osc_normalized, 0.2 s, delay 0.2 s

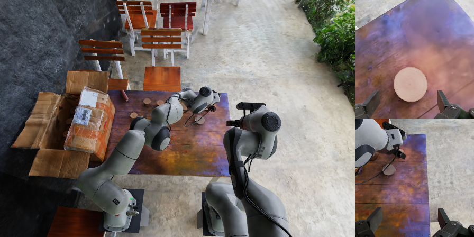R 350 -345 385, 46 -1 -89, 0 -100 1, 88. L 682 -236 28, 30 -16 -94, -53 -85 -2, 88. Camera -149 -35 1277, 50 1 -86, 4 -100 1

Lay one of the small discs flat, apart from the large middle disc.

[0.000, 0.000, 0.000, 0.000, 0.000, 0.000, -1.00, 0.016, -0.005, -0.022, 0.000, 0.000, 0.000, -1.00]
